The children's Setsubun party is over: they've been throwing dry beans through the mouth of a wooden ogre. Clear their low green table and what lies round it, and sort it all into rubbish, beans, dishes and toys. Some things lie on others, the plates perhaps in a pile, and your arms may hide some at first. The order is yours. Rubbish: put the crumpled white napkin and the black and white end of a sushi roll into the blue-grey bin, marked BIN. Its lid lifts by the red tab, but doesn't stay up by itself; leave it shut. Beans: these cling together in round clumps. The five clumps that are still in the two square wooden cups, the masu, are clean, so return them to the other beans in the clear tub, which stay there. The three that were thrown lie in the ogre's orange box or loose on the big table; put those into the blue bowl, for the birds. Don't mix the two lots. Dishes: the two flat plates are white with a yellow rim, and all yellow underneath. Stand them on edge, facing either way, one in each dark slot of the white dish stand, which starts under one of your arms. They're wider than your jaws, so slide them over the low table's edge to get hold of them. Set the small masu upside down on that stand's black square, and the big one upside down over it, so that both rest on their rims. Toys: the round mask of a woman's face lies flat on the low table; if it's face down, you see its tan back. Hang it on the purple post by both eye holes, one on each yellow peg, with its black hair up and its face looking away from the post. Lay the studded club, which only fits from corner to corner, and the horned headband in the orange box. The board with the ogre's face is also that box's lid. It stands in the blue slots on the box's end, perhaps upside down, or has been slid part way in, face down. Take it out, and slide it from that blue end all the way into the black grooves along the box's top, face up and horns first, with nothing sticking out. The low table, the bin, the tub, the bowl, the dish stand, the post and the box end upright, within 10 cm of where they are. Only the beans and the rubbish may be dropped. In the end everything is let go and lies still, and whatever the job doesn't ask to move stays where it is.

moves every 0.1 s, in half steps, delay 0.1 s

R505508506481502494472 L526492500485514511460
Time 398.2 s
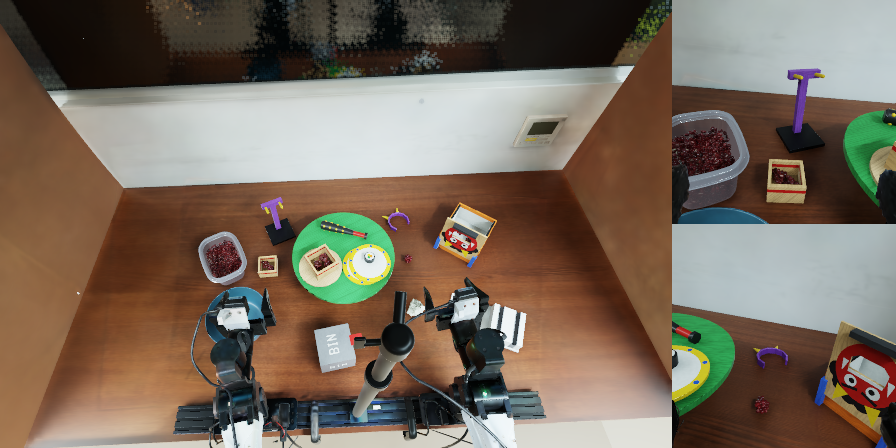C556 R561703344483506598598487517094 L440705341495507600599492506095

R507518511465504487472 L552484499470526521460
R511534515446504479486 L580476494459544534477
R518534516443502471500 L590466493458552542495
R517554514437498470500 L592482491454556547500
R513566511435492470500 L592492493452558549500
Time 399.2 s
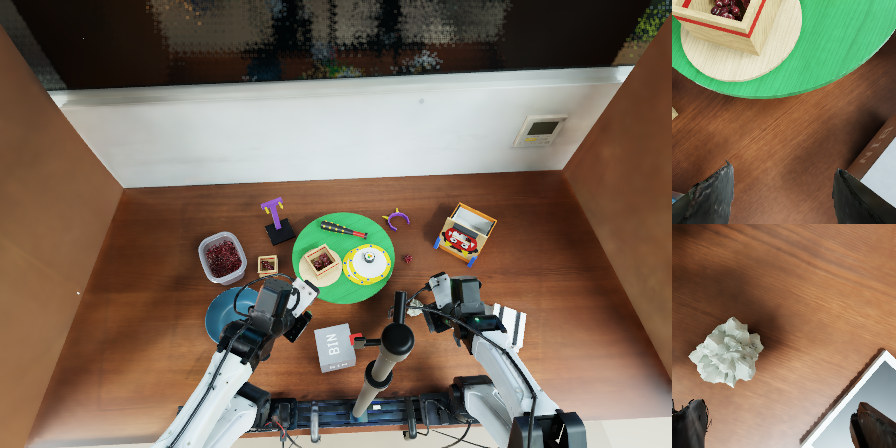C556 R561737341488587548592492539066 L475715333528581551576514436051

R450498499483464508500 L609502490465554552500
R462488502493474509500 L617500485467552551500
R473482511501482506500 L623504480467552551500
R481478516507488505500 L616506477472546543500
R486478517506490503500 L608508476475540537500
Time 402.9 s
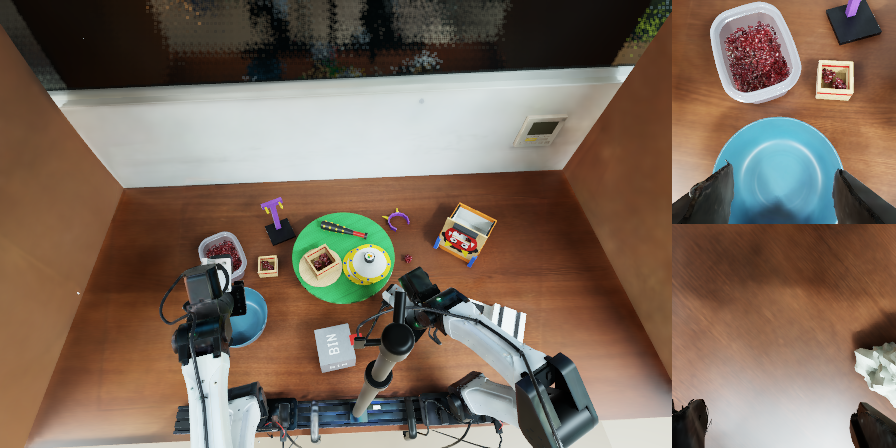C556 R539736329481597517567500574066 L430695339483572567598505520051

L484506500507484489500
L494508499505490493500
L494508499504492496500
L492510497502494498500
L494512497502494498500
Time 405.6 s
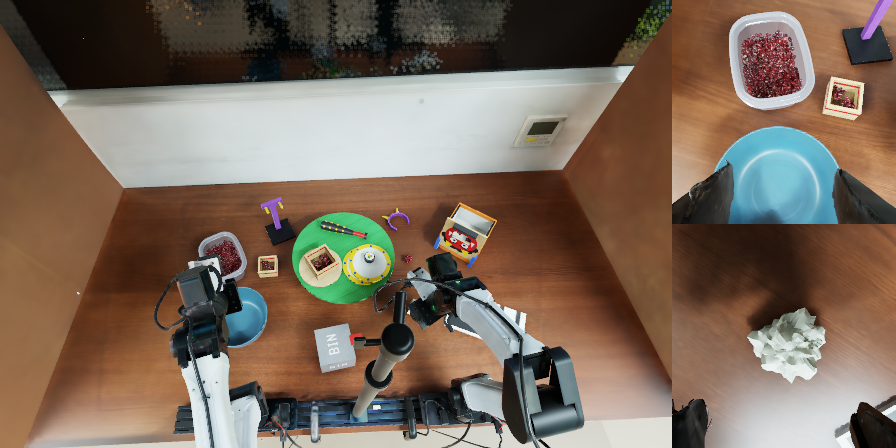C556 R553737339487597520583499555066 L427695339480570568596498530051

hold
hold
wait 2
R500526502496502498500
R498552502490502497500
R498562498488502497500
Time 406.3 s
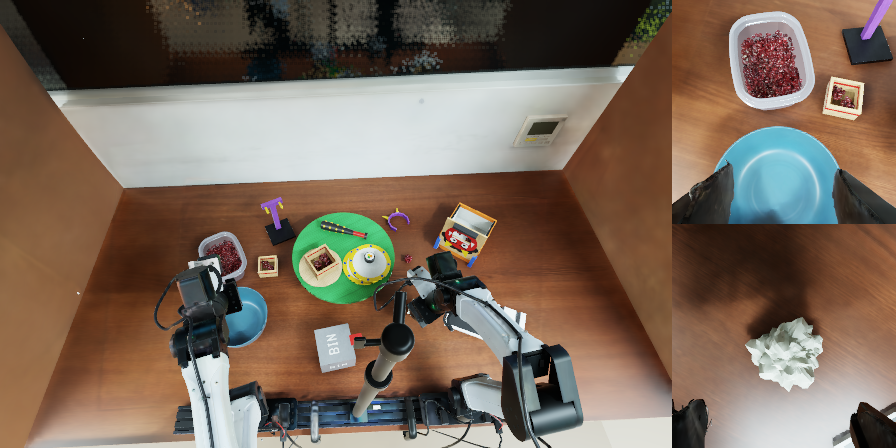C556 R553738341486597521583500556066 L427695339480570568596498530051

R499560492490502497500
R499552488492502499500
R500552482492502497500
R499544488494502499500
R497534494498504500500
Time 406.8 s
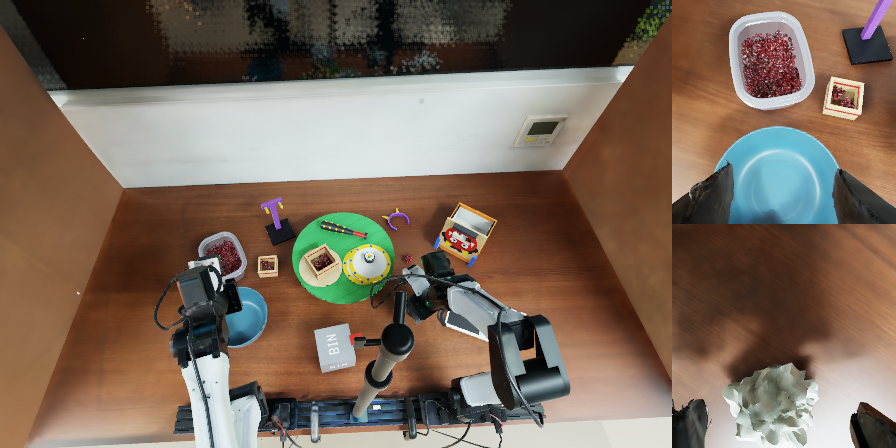C556 R552746346486597522583499556066 L427695339480570568596498530051

R499526490
R500524478494504499500
R503522472492504497500
R503522472492504497500
R503522472492502497500
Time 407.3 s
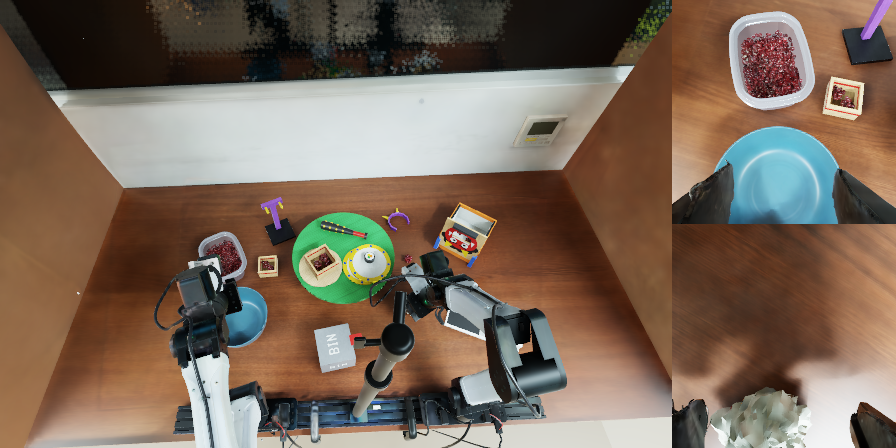C556 R551747348485596525583498555066 L427695339480570568596498530051

R503520472492502497500
R504516480494502497500
R503508490
R501506494
R502504496
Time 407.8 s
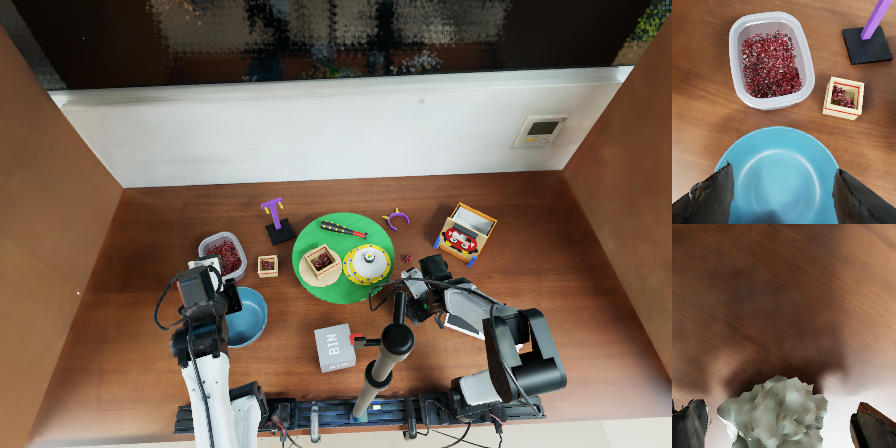C556 R551749345486597522584500554066 L427695339480570568596498530051

R502502498
hold
hold
hold
L526510500494514503500
L554518497487528507500
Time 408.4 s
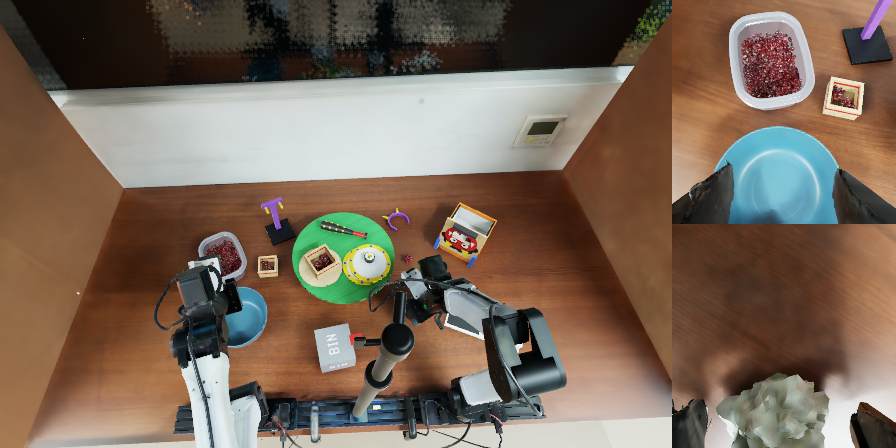C556 R551750345487597522584500554066 L428695339481570569596498529051

L571526491479538512500
L573530483475540516500
L569528481476538518500
L567526482476538520500
L563524482476536522500
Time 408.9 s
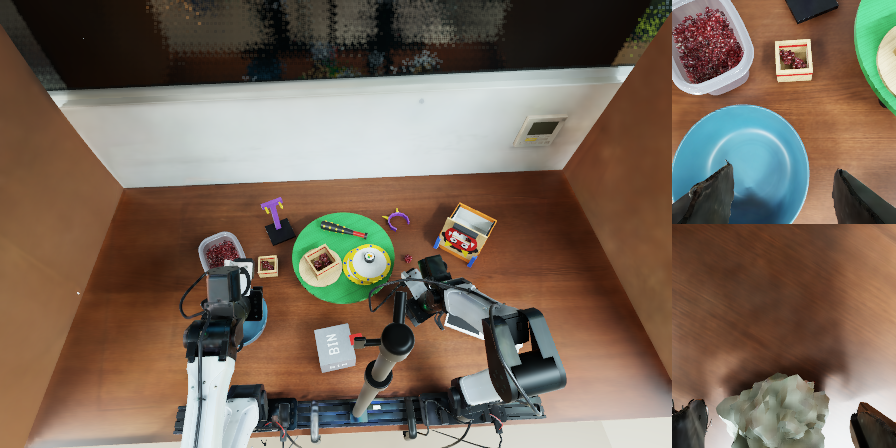C556 R551750345487597522584500554066 L444700337495578563600506501051

L561522482476536522500
L559516484480534522500
L561512488482534522500
L561508490484534520500
L563508490482532520500
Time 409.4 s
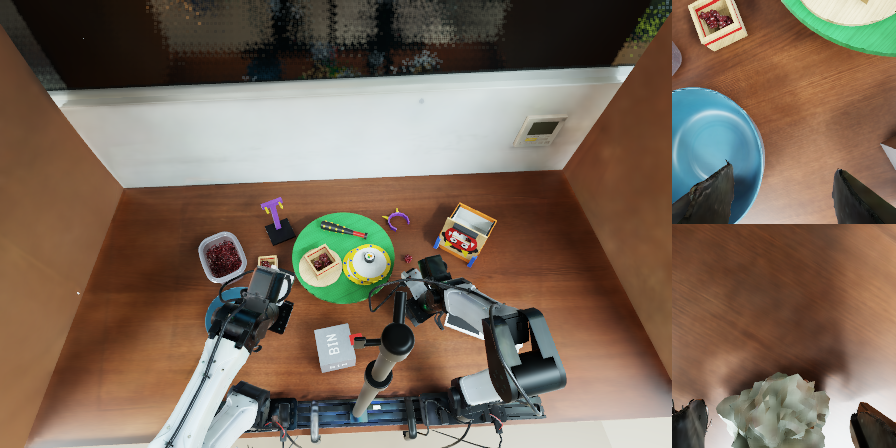C556 R551750345487597521584500554066 L459709331500589546593516468051

L563508490482532518500
L566506494483532516500
L568508492483532516500
L569510491483534516500
L571512491481536516500
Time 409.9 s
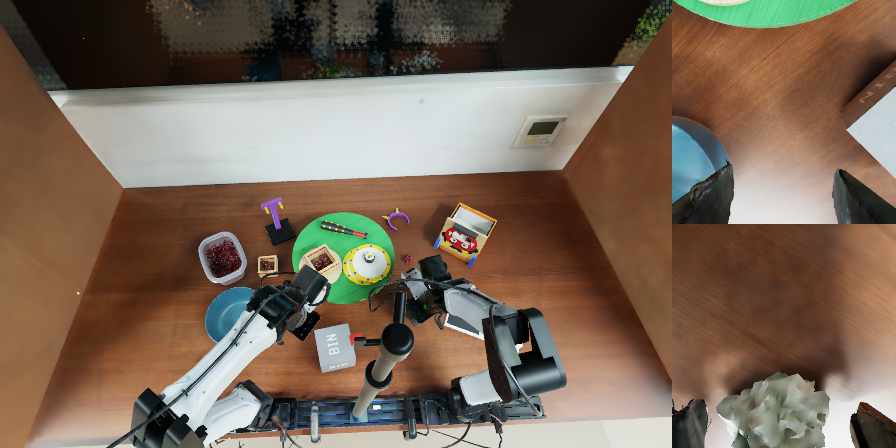C556 R551750345487597521584500554066 L473715327499595531579519442051

L573512491481538516500
L577512489479540514500
L579514486479540512500
L581516484477540512500
L583518482477542512500
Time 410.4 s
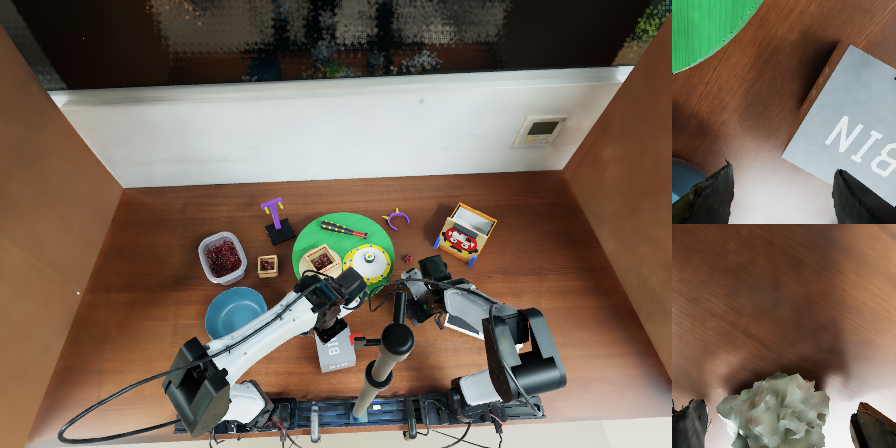C556 R551750345487597521584500554066 L488720325493598518559518421051

L585518482475542510500
L585518482475542510500
L583520482475542510500
L580522480475542510500
L548530475477534510500
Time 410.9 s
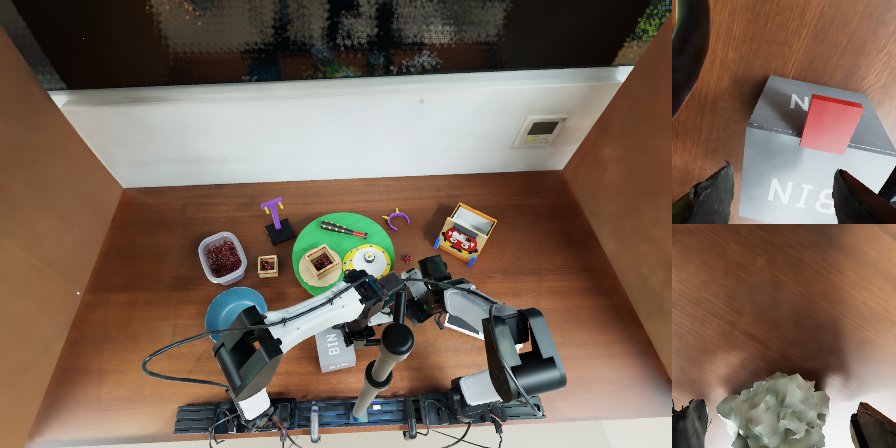C556 R551750345487597521584500554066 L503726322486599505534509406051

L519538472477526510500
L508532483486516503500
L511528491492510499500
L507520491494506499500
L503516490494504501500
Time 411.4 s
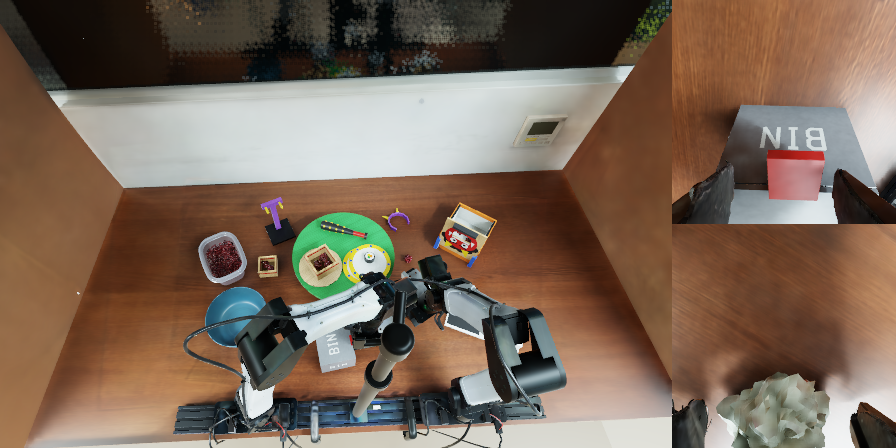C556 R551750345487597521584500554066 L508731320483599499522503402051

L501512490494504503500
L499512490494504503500
L499510490494502503500
L501510490494502503500
L501510492
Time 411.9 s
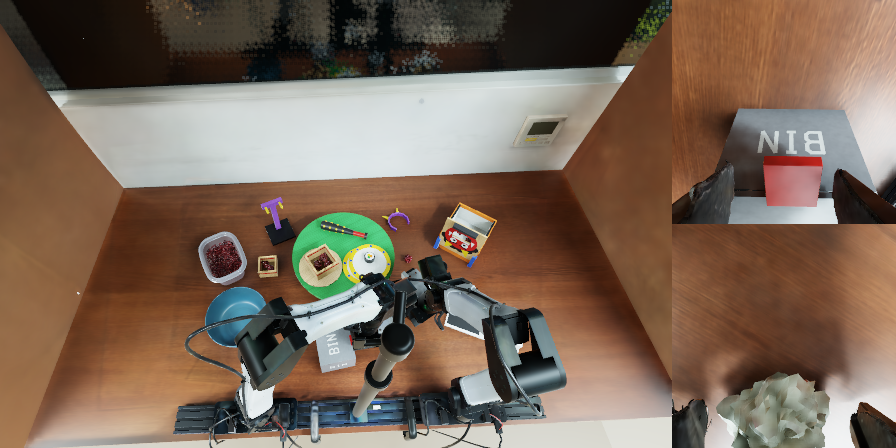C556 R551750345487597521584500554066 L508732320483599499520502402051

L499506494
L500502496
hold
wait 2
R500500500500500500495 L500500500500500502495
R500500500500500500495 L500500500500500500495
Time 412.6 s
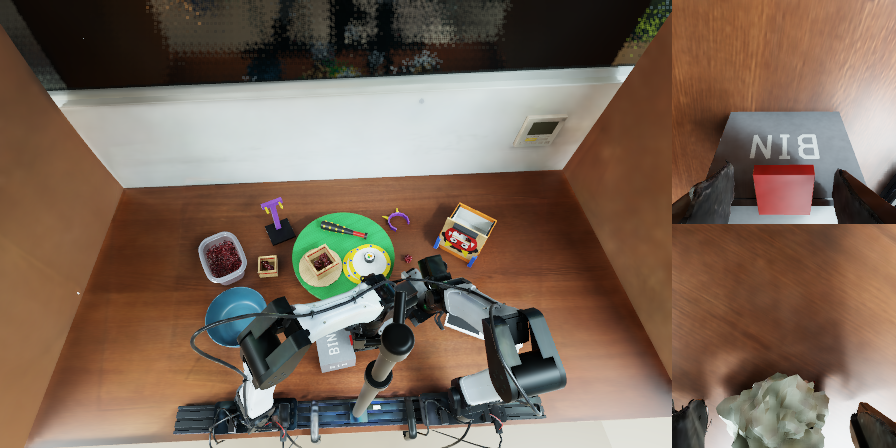C556 R551750345487597521584500554065 L508733319483598497520500402049

R500500500500500500494 L502500502502500500494
R500500500500500500494 L500498502502500500494
R500500500500500500494 L498498500502500500494
R500500500500500500494 L500498502502500500494
R500500500500500500494 L498498502500500500494
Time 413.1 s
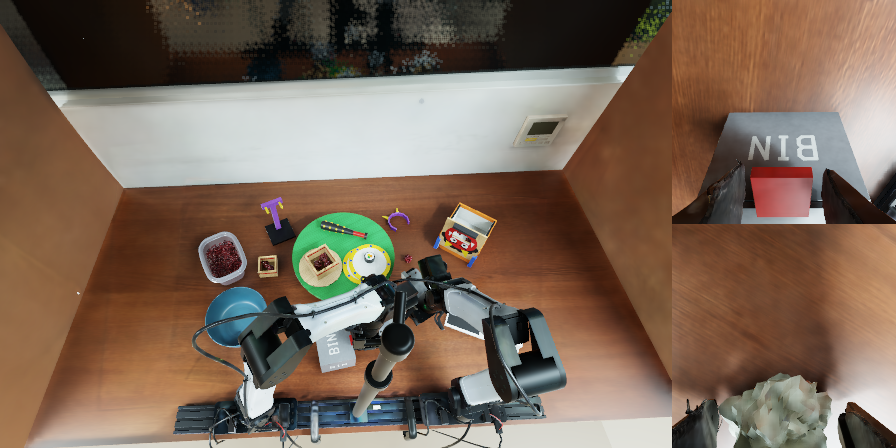C556 R551750345487597522584500554054 L508733319482598497519500402039

R500500500500500500494 L498498500500500500494
R500500500500500500494 L500498502502500500494
R500500500500500500494 L500498502502500500494
R500500500500500500494 L498498502500500500494
R500500500500500500494 L500498500500500500494
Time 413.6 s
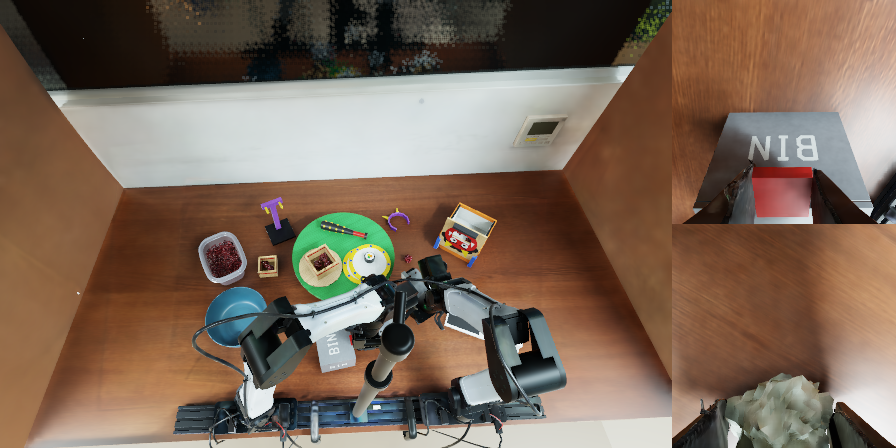C556 R551750345487597521584500554044 L508733319482598497519500402027

R500500500500500500495 L500498500500500500494
R500500500500500500495 L500498502502500500495
R500500500500500500507 L502498502502500500495
L500498500500500500507
hold
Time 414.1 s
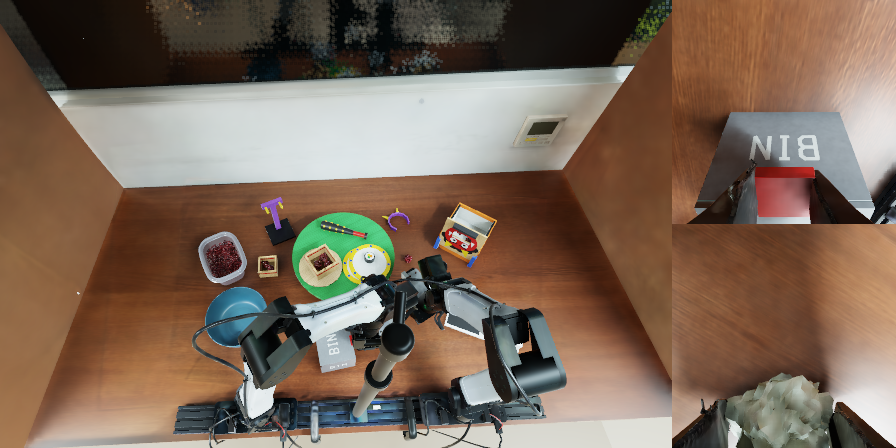C556 R551750345487597521584500554044 L508733319482598497519500402026

hold
hold
L492480499504498482500
L480462496509496463500
L473442493513496445500
L471434495512496437500
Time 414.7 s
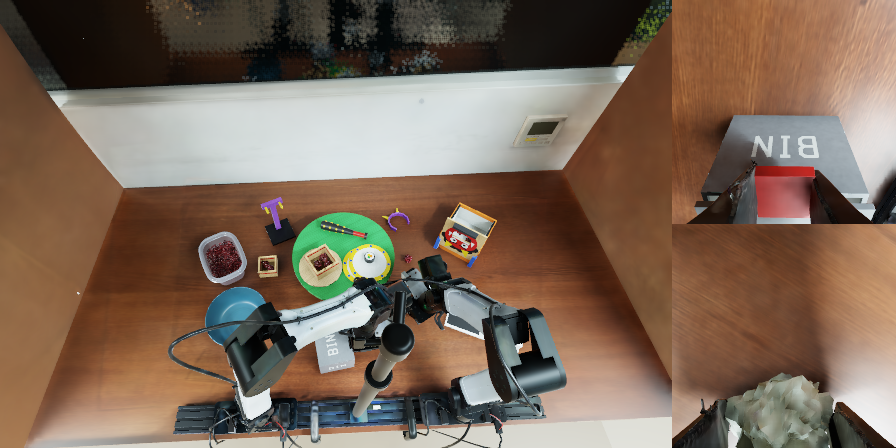C556 R551750345487597521584500554044 L507730318494600501520502402026

R499494506502500502500 L471438493512500433500
R497488510504500502500 L471444491509502431500
R495458507508498503500 L467450487509504431500
R492430501508498503500 L464454483509506431500
R458410480523484512500 L462460482509508431500
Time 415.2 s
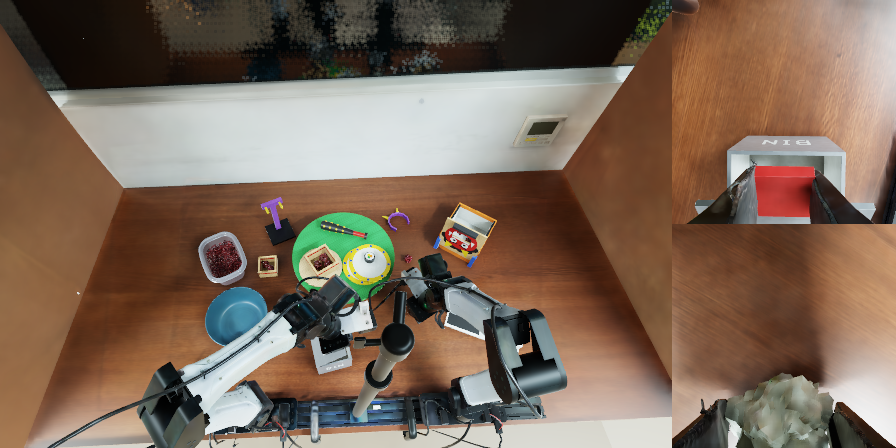C556 R551747344487597521584500554044 L500718318543589513526502403026

R425404467536470523500 L464464479509510429500
R392422444537454533500 L466470479511512431500
R376452423530444537500 L470474477512514433500
R364468419524436544500 L480478478511518445500
R359468417522432546500 L490478479512520455500
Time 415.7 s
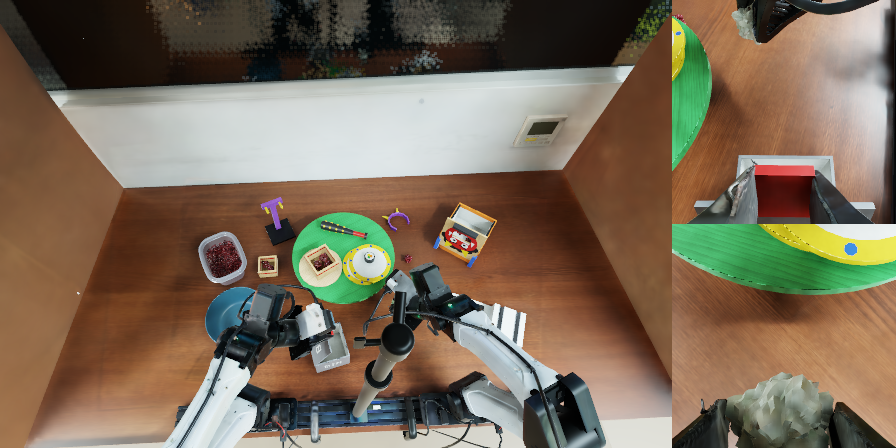C556 R532729339463584539566495575044 L491710317578559522528500404026

R362474407514428545500 L500484482509518469500
R368484396510426541500 L504488482506516479500
R388494398501430536500 L508490483503512488500
R404506401497436530500 L507492487501510490500
R434532422490452521500 L505492489499506490500
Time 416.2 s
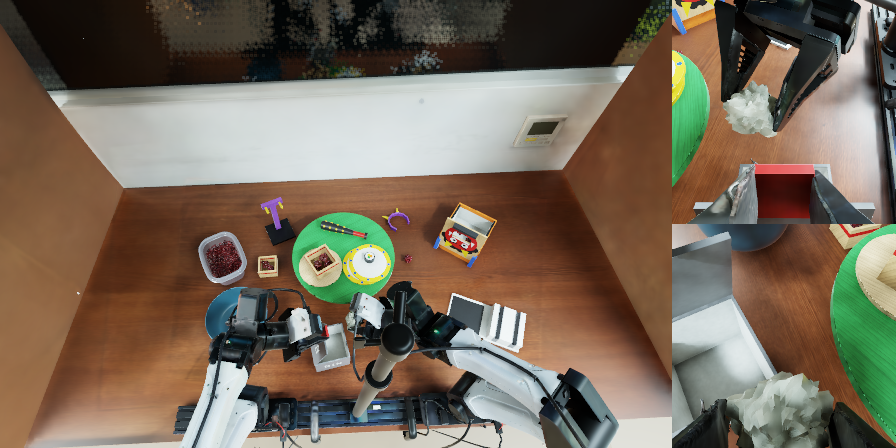C556 R503720325424560525527494596044 L490708316585548520522502403026

R458554438485464513500 L505492489499506490500
R480554458487478509500 L505494491497504492500
R489542469493484509500 L503494494497504494500
R500524476495490507500 L504494498
R506520477492492503500 L502496500
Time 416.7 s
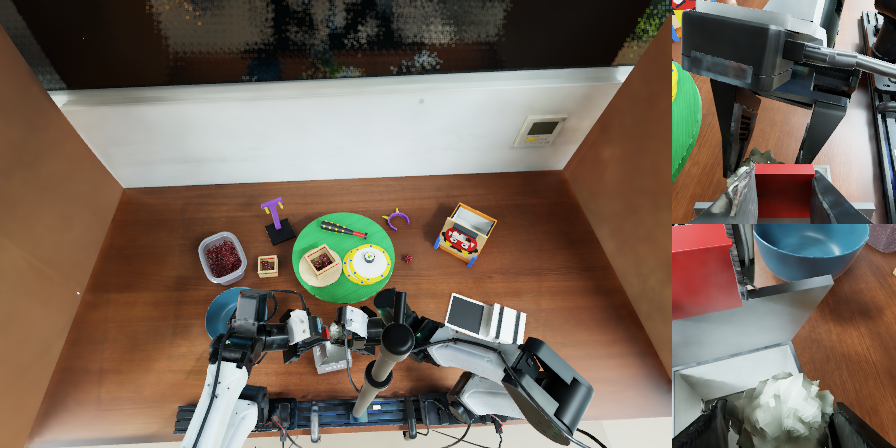C556 R493725320415551510510497599044 L490708315587545518520500402026

R508516477492494501500
R508516481494496501500
R510516483494496499500
R510516483494496499500
R507512487
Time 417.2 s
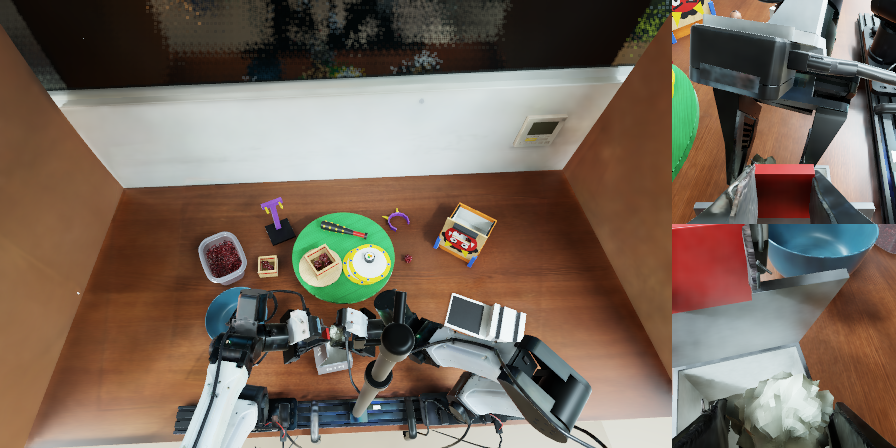C556 R493726318414551508508498600044 L490708314588545517519500402026

R505508491
R504504496
hold
hold
hold
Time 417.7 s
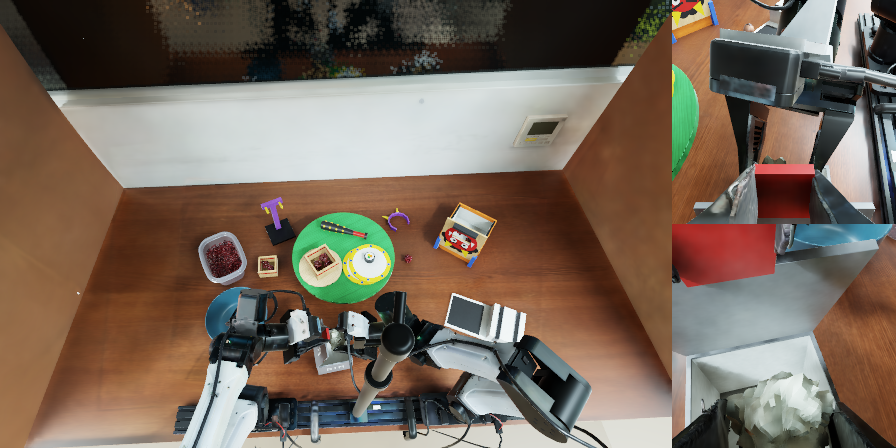C556 R494728316414551505506500600044 L490708314588545517519500402026

hold
R498498502500502500518
R498498502500502500518
R500498502500502500510
hold
hold
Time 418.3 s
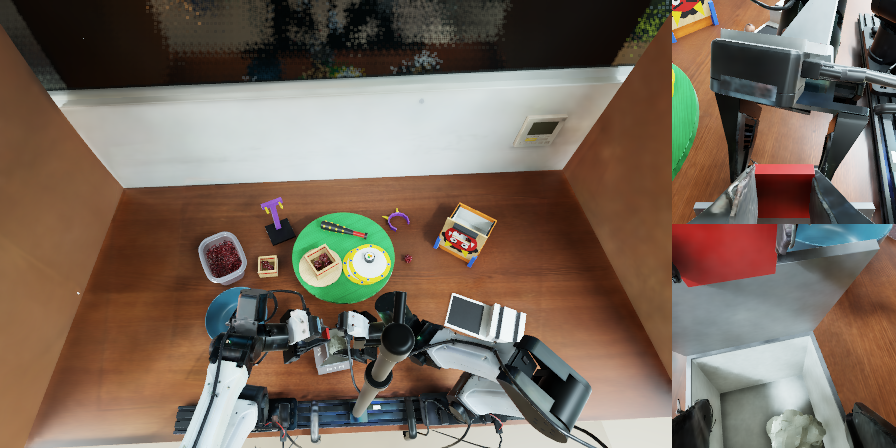C556 R494728316414551505506500600061 L490708314588545517519500402026

R500498504
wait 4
R497462506504500504500
R493426511509502507500
R500416538506510499500
R506422564503518492500
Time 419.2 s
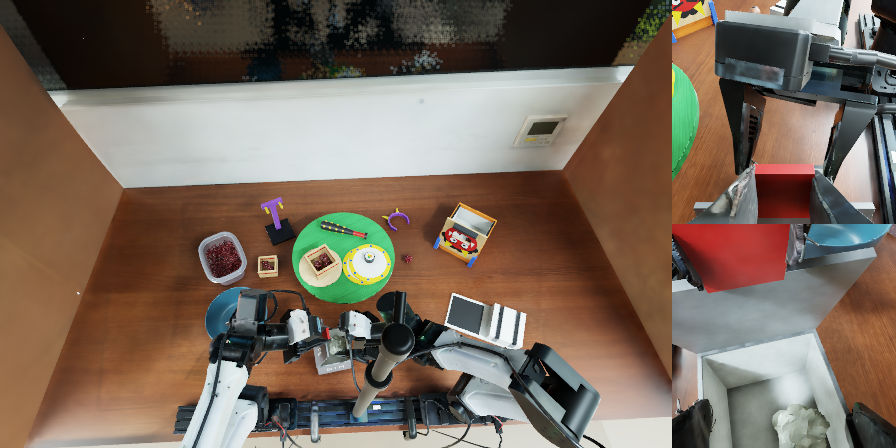C556 R496724316415553505507501600061 L490708314588545517519500402026

R529444598496532474500
R548452622494542462500
R550454642491546453500
R550462648489546445500
R544474648484542441500
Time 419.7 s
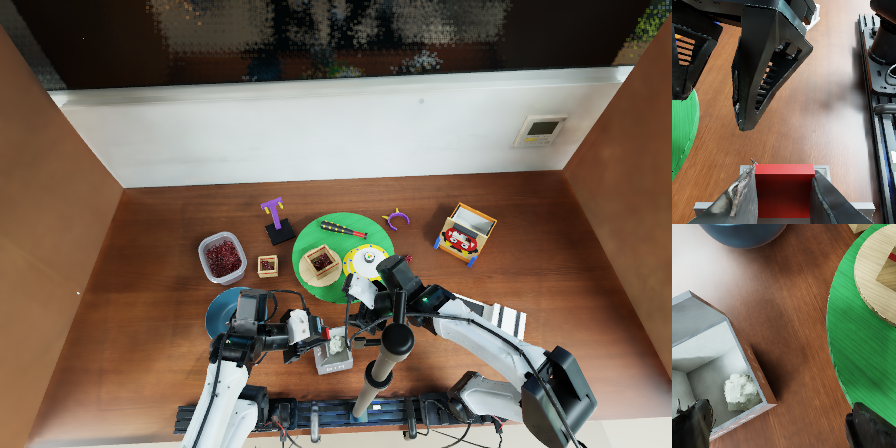C556 R504715334435575515533509594061 L490708314588545517519500402026

R542484649484540441500
R536496647485536445500
R536504645485534449500
R537506631488530455500
R538508621490526463500
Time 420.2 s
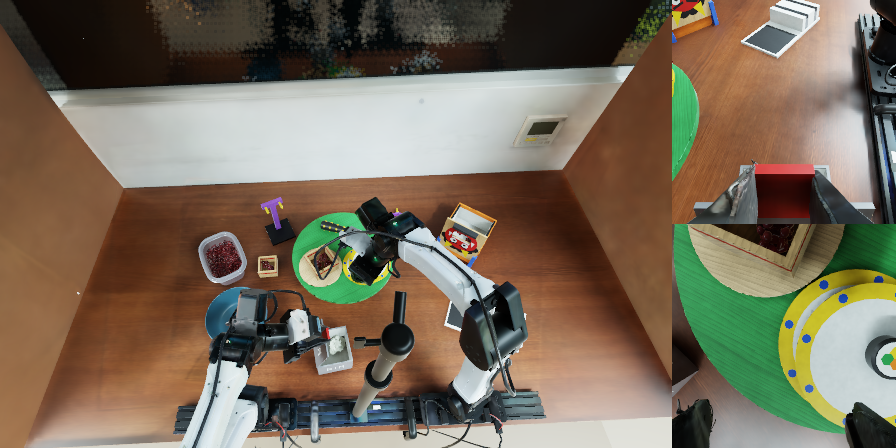C556 R512713360474596509557507582061 L490708314588545517519500402026

R539504589495518470500
R540502562498512476500
R528502536498506484500
R514502525501504492500
R506506516
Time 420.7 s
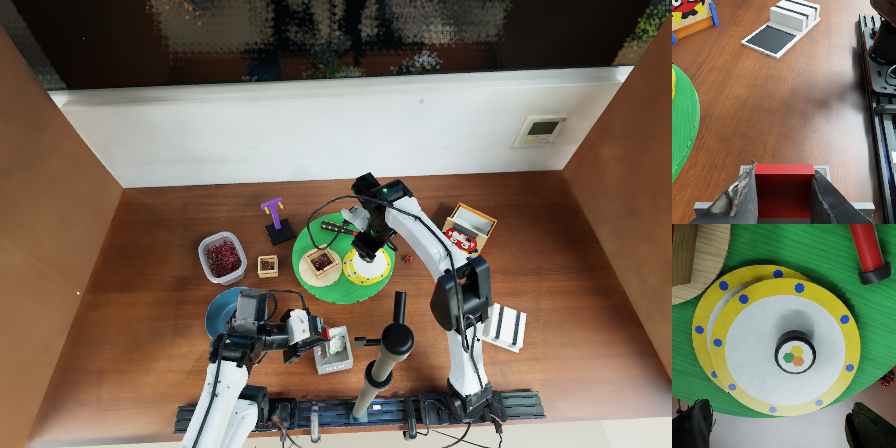C556 R518713372492599506566501575061 L490708314588545517519500402026

R505508512
R505508512
R503508510
R503508508
R502504504
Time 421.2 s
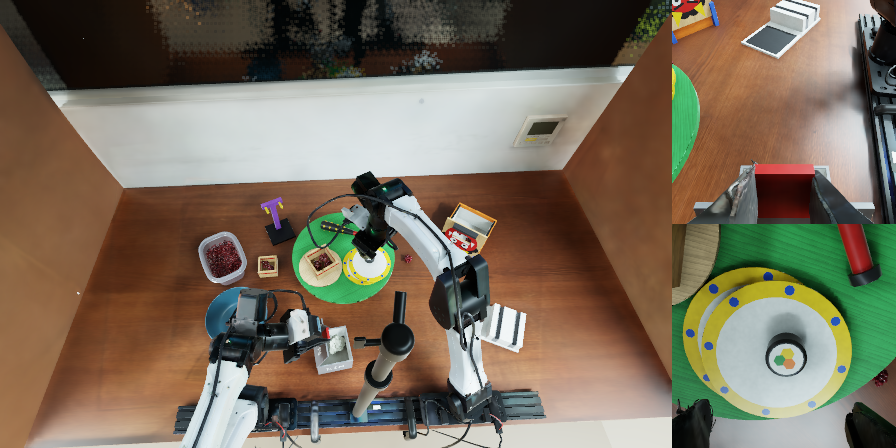C556 R519713373493600506567500575061 L490708314588545517519500402026

hold
hold
hold
hold
hold
R503530494496500496490
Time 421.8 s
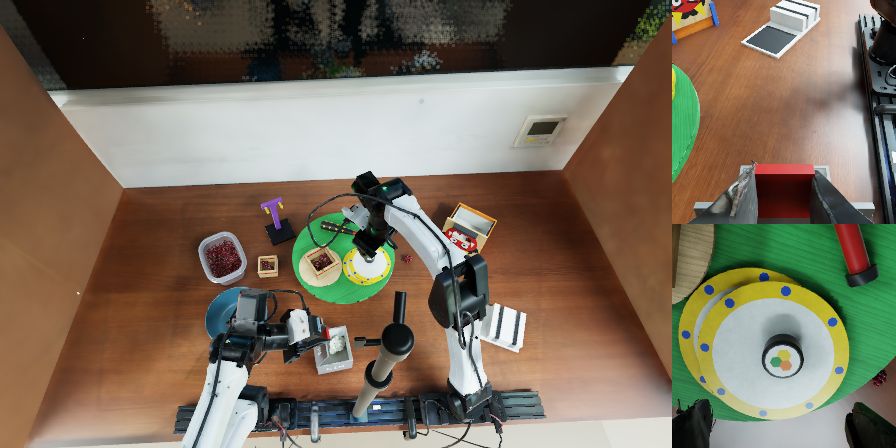C556 R519713374493600506567500574061 L490708314588545517519500402026

R509560487489500495490
R509574487489500495495
R507574489489500495500
R503560494494498497500
R503552492
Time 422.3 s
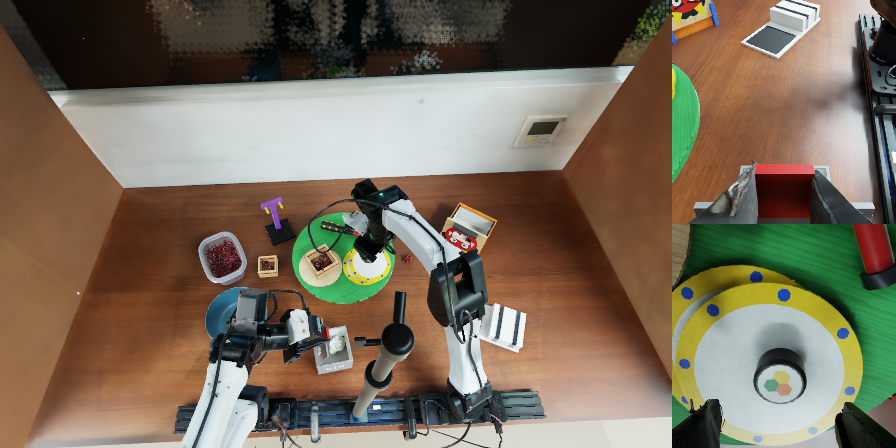C556 R519722374495600504567501574052 L490708314588545517519500402026

R500540496498498500500
R498532502502498502500
R498522498
R503518492
R503514490
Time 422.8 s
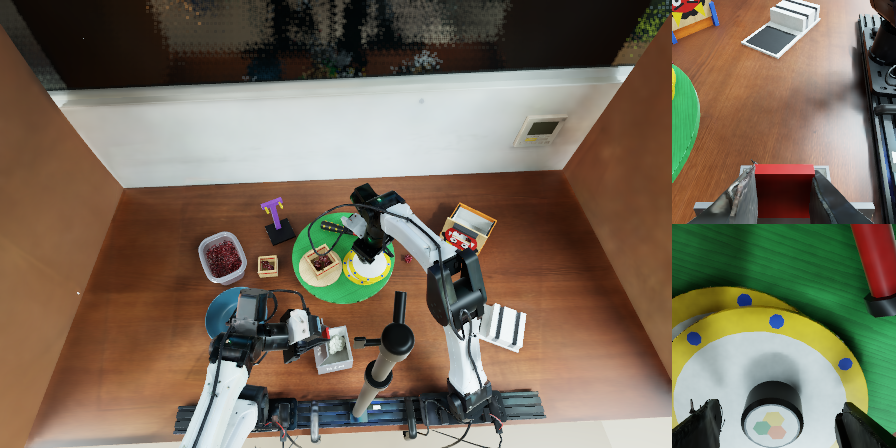C556 R518727376494600506567500574052 L490708314588545517519500402026

R503514490
R503514490
R503514490
R503508492
R502502496
hold
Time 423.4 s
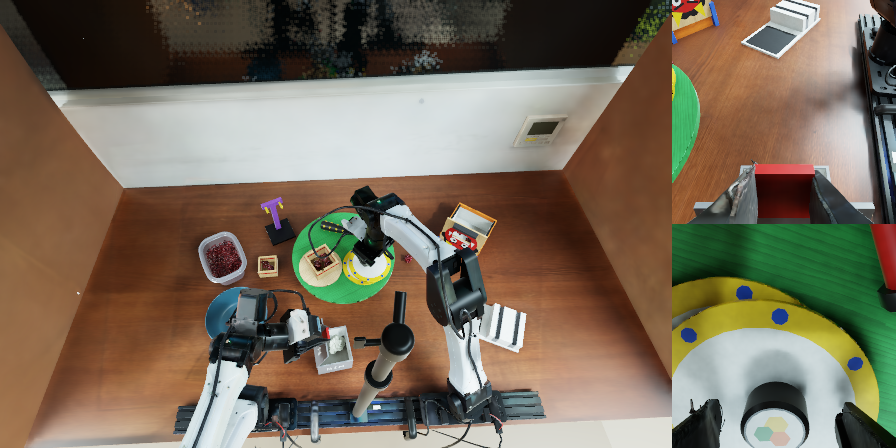C556 R519729375494600505567500574052 L490708314588545517519500402026

hold
R500496500
R500496500
R500496500
R500496500
R500496500
R500494500
R500494500
R500494500502500500495
R498494500502500500495
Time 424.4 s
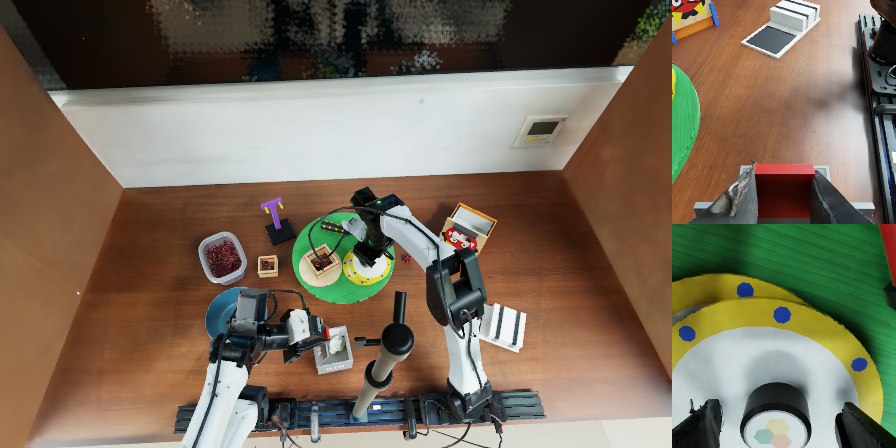C556 R519729374495600504566500575051 L490707315588545517519500402026

R498494500500500500494
R498494500500500500494
R498494500500500500494
R498494500500500500494
R498494502502500500494
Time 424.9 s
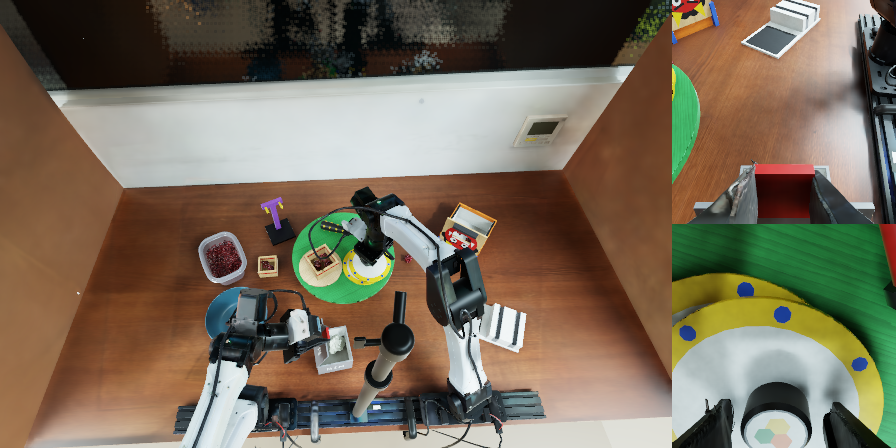C556 R519729374495600504566500575040 L490707315588545517519500402026

R498494502502500502494
R498496502502500500494
R498496502502500500494
R498496502502500500494
R498496502502502500494
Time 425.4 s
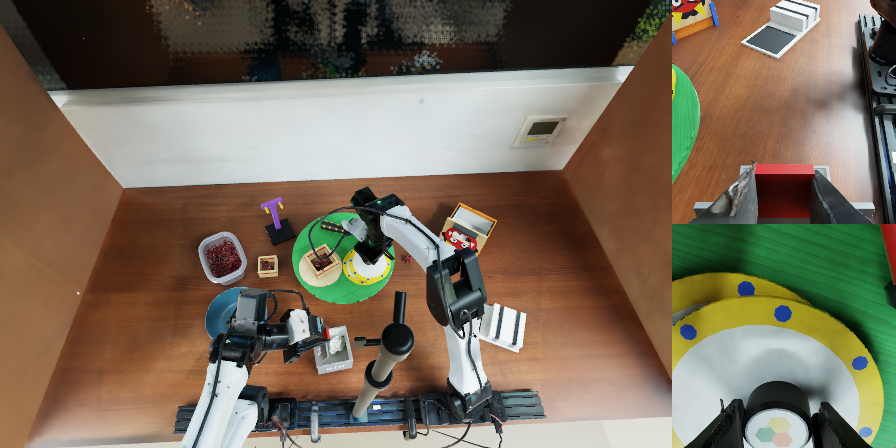C556 R519729374495600504566500575030 L490707315588545517519500402026

R500496502500502500495
R500496502500502500495
R498496504502502502507
hold
hold
